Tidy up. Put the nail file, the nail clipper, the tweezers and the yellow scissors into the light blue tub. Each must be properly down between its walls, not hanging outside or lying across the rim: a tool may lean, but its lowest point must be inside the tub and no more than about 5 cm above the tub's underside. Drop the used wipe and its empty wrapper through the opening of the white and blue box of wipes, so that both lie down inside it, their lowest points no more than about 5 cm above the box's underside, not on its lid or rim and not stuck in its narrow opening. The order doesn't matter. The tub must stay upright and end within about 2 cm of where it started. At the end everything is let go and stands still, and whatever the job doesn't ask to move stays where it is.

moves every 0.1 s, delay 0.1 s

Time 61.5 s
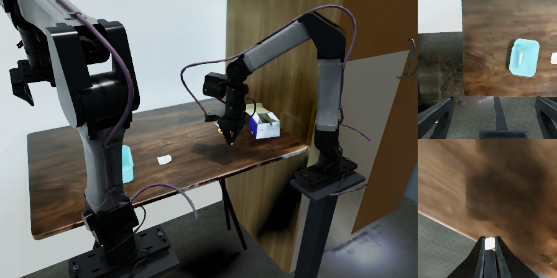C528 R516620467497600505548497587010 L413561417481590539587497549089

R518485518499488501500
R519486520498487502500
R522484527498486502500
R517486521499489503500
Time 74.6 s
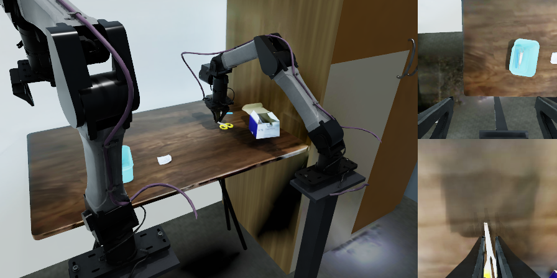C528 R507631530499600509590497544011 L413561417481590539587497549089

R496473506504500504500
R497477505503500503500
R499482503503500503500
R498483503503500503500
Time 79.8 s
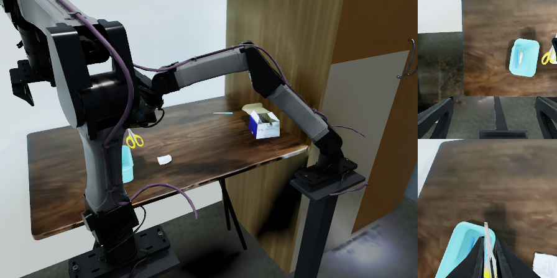C528 R431600460447568551580520556011 L413561417481590539587497549089

R480491489506504507500
R485491492505504506500
R488493494504504505500
R491496495504504504500
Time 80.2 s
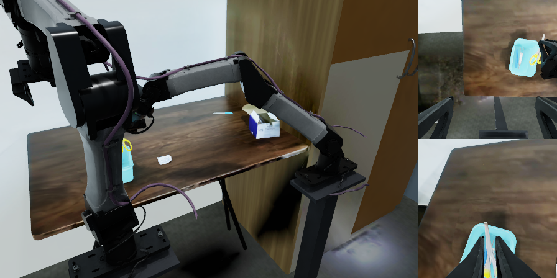C528 R426600456445564553580522556011 L413561417481590539587497549089

R493499495504504504500
R493500495504503504500
R493499495503503504500
R491497495503503505500
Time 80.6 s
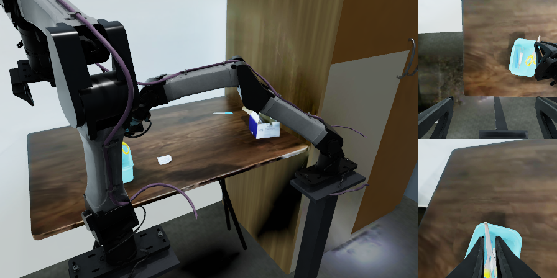C528 R425602454445563555580521556011 L413561417481590539587497549089

R491494496503503506500
R493492497503503505500
R494490498502503505500
R494490499502503505500
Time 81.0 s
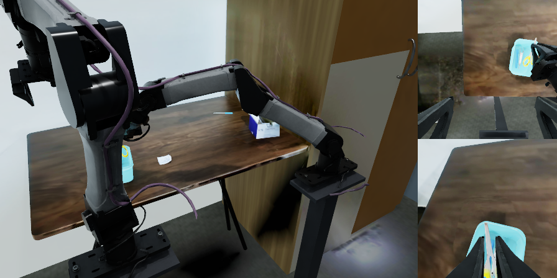C528 R424603453445563555580521556011 L413561417481590539587497549089

R496491500502503504500
R497493500502502504500
R498495499502502503500
R498497499
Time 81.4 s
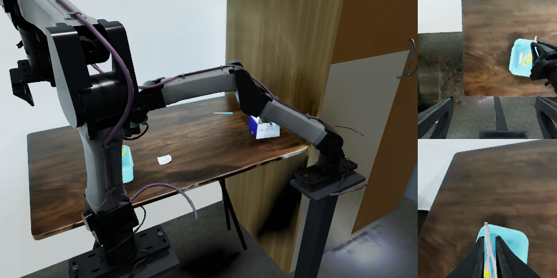C528 R423601453444561557580522555011 L413561417481590539587497549089

R499498499
hold
hold
hold
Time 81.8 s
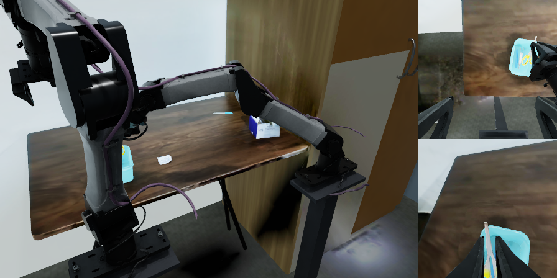C528 R422600453444559558581523555011 L413561417481590539587497549089

hold
R500502501
R501502501
R501502501
R501502500
R501502501
R501502501
hold
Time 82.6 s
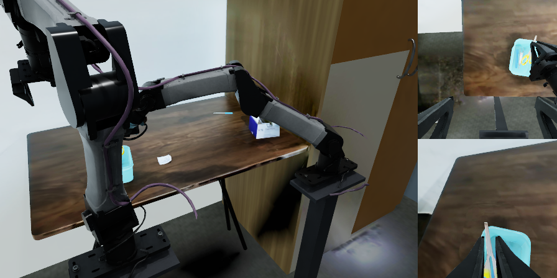C528 R422600453443559558580523555011 L413561417481590539587497549089

hold
hold
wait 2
R501505496500499499500
R502510493
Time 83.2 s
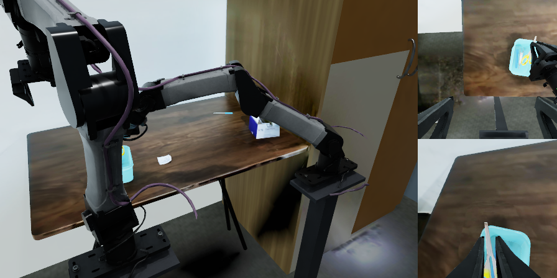C528 R422601453444559558581523555011 L413561417481590539587497549089

R502515493500499498500
R500513492
R497510493
R497514494
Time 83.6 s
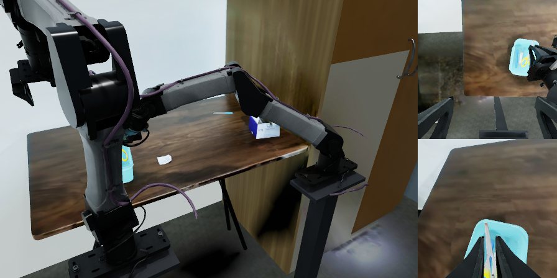C528 R424606452446561558581520555011 L413561417481590539587497549089

R497517495
R496516496500499503500
R496511496500499503500
R496510496
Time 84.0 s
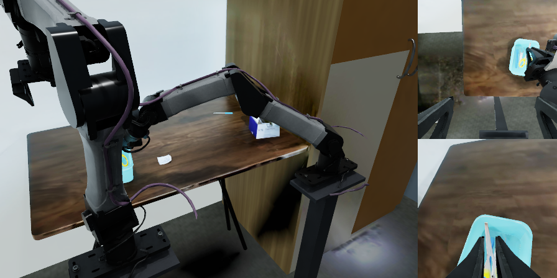C528 R424612452445561558581520555011 L413561417481590539587497549089

R495505496499499503500
R495506496
R496510496
R497512496
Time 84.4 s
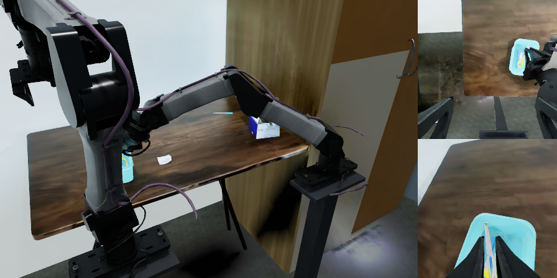C528 R423613452444559558580522555011 L413561417481590539587497549089

R497512496
R498511496
R498508496500499501514
R499506496500499501510
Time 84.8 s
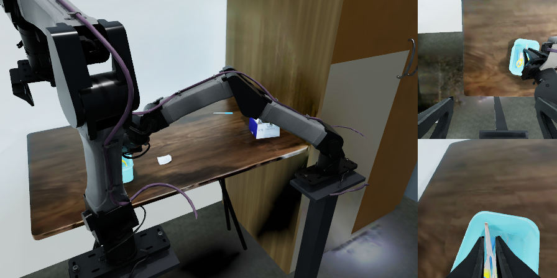C528 R423615452444559558580523555013 L413561417481590539587497549089

R498504496500499500505
R498501496
R497500496
R497499496
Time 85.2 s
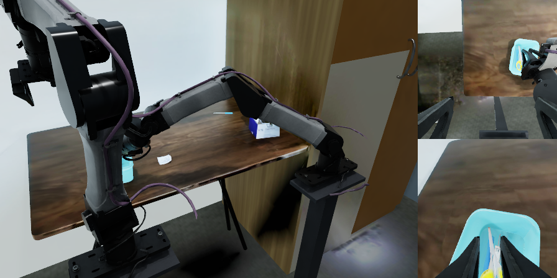C528 R423617452444559558580522555021 L413561417481590539587497549089

R498499497
R498498498
R499497500
R499497500
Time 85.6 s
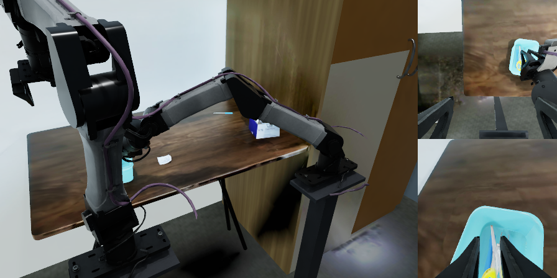C528 R423617451444559557580522556021 L413561417481590539587497549089

hold
hold
hold
hold
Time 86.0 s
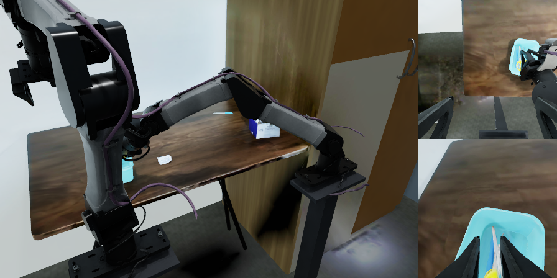C528 R422616451443559557580523556021 L413561417481590539587497549089

hold
R500489501
R500477500
R504464502500502499505
R509456503500503497505
R524463508501505495513
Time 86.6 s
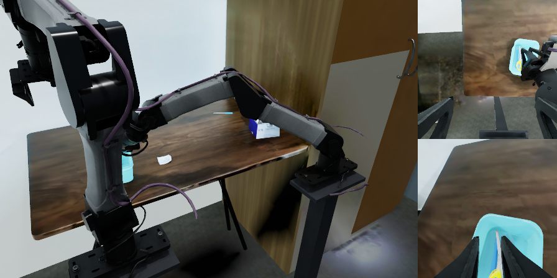C528 R422610451443559557580523556024 L413561417481590539587497549089

R538471513502508493510
R536481513502507493505
R538484516503509495514
R540487518504510497514
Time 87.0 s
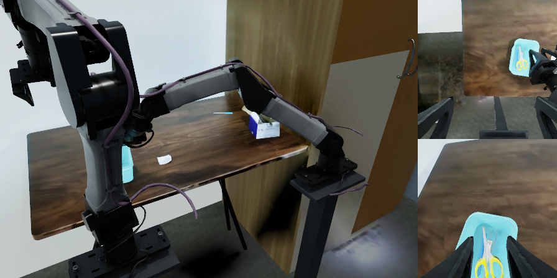C528 R429607452450563559583516553038 L413561417481590539587497549089

R545492520504511496508
R544493521505511498515
R542493521505512499514
R541494521506512500508
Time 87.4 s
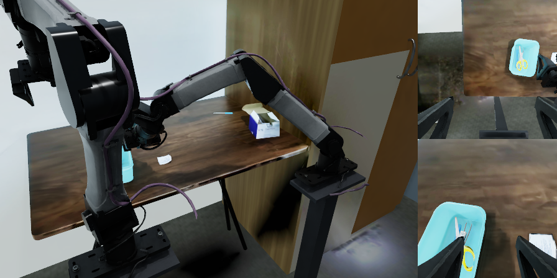C528 R441611455460566564587507548058 L413561417481590539587497549089

R538497522506512501513
R538500522506512501513
R535500522506511501507
R525492518505509503500
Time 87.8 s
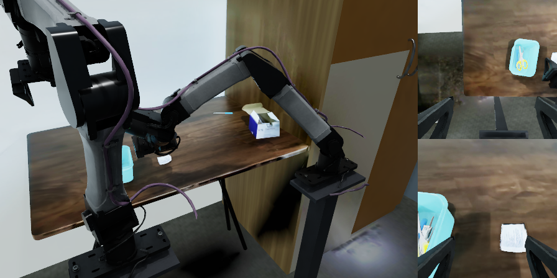C528 R453618459469565569591499541074 L413561417481590539587497549089

R519491516505508504506
R515491514505507504506
R516493514505507504500
R515493513504506503500
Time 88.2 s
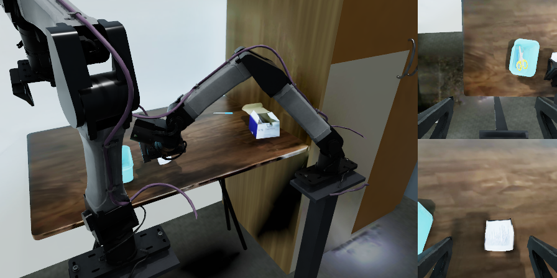C528 R458622461473564572593497537080 L413561417481590539587497549089

R512493512504506503500
R508492511504505503500
R507494510504504503500
R508497509503504502500
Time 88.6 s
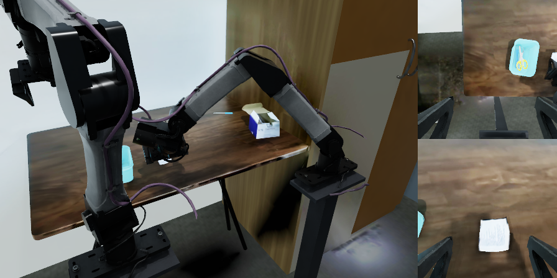C528 R460624462474563573594498535080 L413561417481590539587497549089

R509501509503504502500
R509502509503504501500
R509502509503503500500
R509501509503503500500
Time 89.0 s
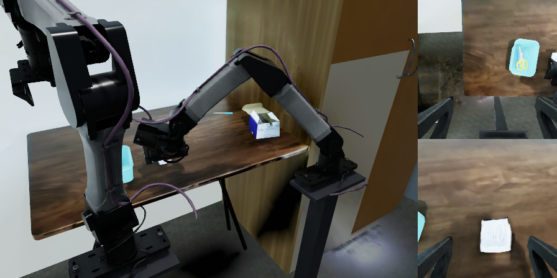C528 R459624462473563573594500535080 L413561417481590539587497549089

R510501509503503499500
R510501509504503499500
R510500509504503499500
R510500509503503498500
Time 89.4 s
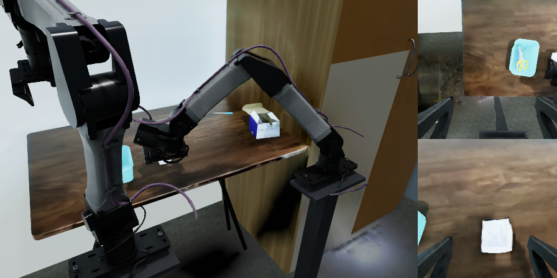C528 R459624462473563573594501535080 L413561417481590539587497549089

R508499508503503498500
R505497506502502500500
R504497503
R503498500
